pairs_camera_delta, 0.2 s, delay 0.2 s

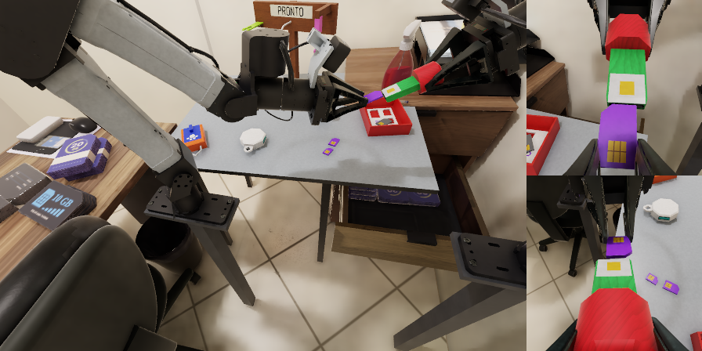R 282 -165 401, -75 42 51, 7 -72 69, 40. L 176 -144 442, 100 4 4, 0 71 -70, 24. Camera 438, -14 -67 -73

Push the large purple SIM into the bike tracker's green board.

R: position x=+0 y=+0 z=+0 rotation rx=+0.0 ry=+0.0 rz=-0.1 grip=-7 | L: position x=+3 y=+3 z=+1 rotation rx=-0.7 ry=-0.3 rz=+0.7 grip=-6
